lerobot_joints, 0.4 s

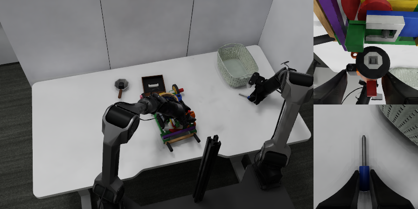R joints -27 116 -64 37 41 -105, 364 -400 16, 27 30 -91, 74 -67 0, 13. L joints -36 109 -62 -71 32 -79, 272 -65 106, 6 -72 -69, 99 13 -5, 48. Camera -433 230 1231, 57 -12 -81, -21 -98 0
{"right_j1.pos": -27.1, "right_j2.pos": 116.1, "right_j3.pos": -63.6, "right_j4.pos": 37.1, "right_j5.pos": 40.9, "right_j6.pos": -104.7, "right_grip.pos": 13, "left_j1.pos": -36.4, "left_j2.pos": 109.0, "left_j3.pos": -62.4, "left_j4.pos": -71.4, "left_j5.pos": 31.6, "left_j6.pos": -78.8, "left_grip.pos": 48}

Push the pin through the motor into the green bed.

{"right_j1.pos": -27.1, "right_j2.pos": 111.5, "right_j3.pos": -65.8, "right_j4.pos": 33.0, "right_j5.pos": 46.5, "right_j6.pos": -99.0, "right_grip.pos": 0, "left_j1.pos": -36.4, "left_j2.pos": 109.0, "left_j3.pos": -62.4, "left_j4.pos": -71.4, "left_j5.pos": 31.6, "left_j6.pos": -78.8, "left_grip.pos": 4}
